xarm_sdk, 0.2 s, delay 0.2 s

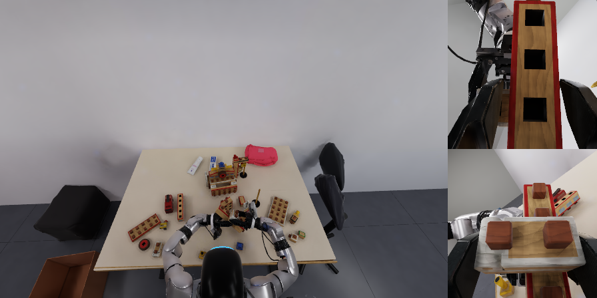R 294 -48 177, 21 98 5, 82 -15 -55, 63. L 290 -49 141, -7 -98 17, 81 -15 -56, 47. Camera -61 -8 1004, 70 1 -72, 2 -100 1
right.set_servo_cartesian([294.2, -47.6, 177.1, -84.7, -56.6, -16.5])
right.set_gripper_position(657)
left.set_servo_cartesian([289.7, -48.9, 141.2, -73.1, 54.2, -170.2])
left.set_gripper_position(493)

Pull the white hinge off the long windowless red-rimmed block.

right.set_gripper_position(236)
left.set_servo_cartesian([289.8, -49.4, 141.6, -72.9, 54.4, -170.1])
left.set_gripper_position(0)
